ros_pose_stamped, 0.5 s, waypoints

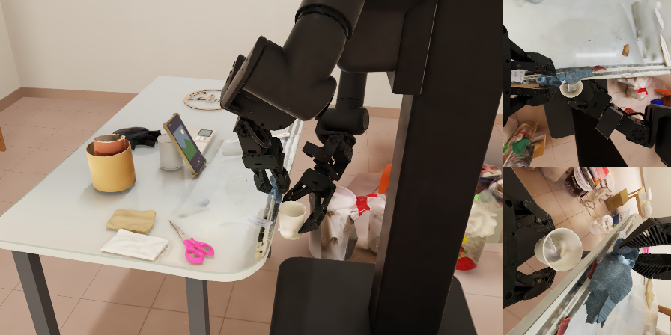R 103 63 -101, 47 60 -65, 79 -62 0, 63. L 137 104 33, -21 -32 -92, -97 15 17, 17. Camera 52 1114 678, 12 -86 -49, -99 -14 0
right_pose: {position: {x: 0.1032, y: 0.0627, z: -0.1007}, orientation: {x: -0.816, y: -0.399, z: -0.377, w: 0.182}}
right_gripper: {position: 0.0632}
left_pose: {position: {x: 0.1372, y: 0.1036, z: 0.0329}, orientation: {x: 0.649, y: -0.736, z: 0.052, w: 0.189}}
left_gripper: {position: 0.0171}

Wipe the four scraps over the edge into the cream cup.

right_pose: {position: {x: 0.1022, y: 0.0593, z: -0.0995}, orientation: {x: -0.815, y: -0.400, z: -0.377, w: 0.184}}
right_gripper: {position: 0.0527}
left_pose: {position: {x: 0.1315, y: 0.0970, z: 0.0654}, orientation: {x: 0.650, y: -0.735, z: 0.047, w: 0.189}}
left_gripper: {position: 0.0000}
